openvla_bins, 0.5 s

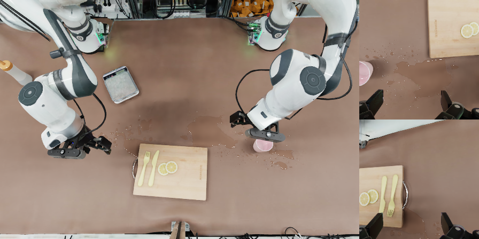R -312 126 829, 21 56 80, -97 2 24, 85. L 242 30 824, -20 36 91, -97 -18 -14, 85. Camera 1043, -2 -34 -94

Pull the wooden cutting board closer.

159 163 153 117 134 120 255 93 160 162 124 117 131 255
